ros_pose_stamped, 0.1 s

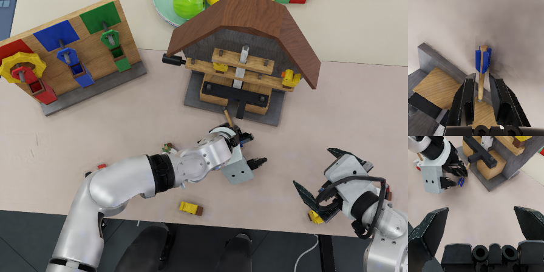R 261 -237 142, 59 54 -60, 72 -69 8, 82. L 349 -95 17, 46 -24 -86, -35 84 -42, 17. Camera 141 -49 820, 24 2 -97, 7 -100 0
right_pose: {position: {x: 0.2615, y: -0.2366, z: 0.1424}, orientation: {x: -0.816, y: -0.365, z: -0.426, w: 0.140}}
right_gripper: {position: 0.0817}
left_pose: {position: {x: 0.3495, y: -0.0947, z: 0.0167}, orientation: {x: -0.222, y: 0.938, z: -0.173, w: 0.202}}
left_gripper: {position: 0.0167}

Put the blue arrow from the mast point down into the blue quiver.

right_pose: {position: {x: 0.2615, y: -0.2367, z: 0.1424}, orientation: {x: -0.816, y: -0.365, z: -0.426, w: 0.140}}
right_gripper: {position: 0.0818}
left_pose: {position: {x: 0.3515, y: -0.0945, z: 0.0166}, orientation: {x: -0.220, y: 0.937, z: -0.174, w: 0.207}}
left_gripper: {position: 0.0000}
